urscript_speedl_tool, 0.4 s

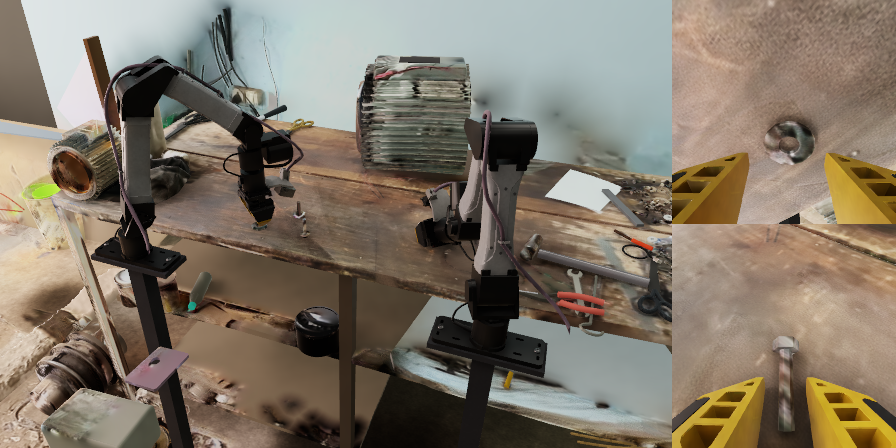R 222 723 1142, -31 54 78, 93 -1 37, 28. L -202 705 1193, 2 100 3, 46 1 -89, 52. Camera 735, 0 52 85, 100 1 0

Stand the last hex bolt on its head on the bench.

speedl(in_tool([0.007, 0.001, -0.002, 0.00, 0.00, 0.00]), a=5) # right
rq_move(255) # right
speedl(in_tool([0.000, -0.002, 0.000, 0.01, 0.00, 0.00]), a=5) # left
rq_move(113) # left
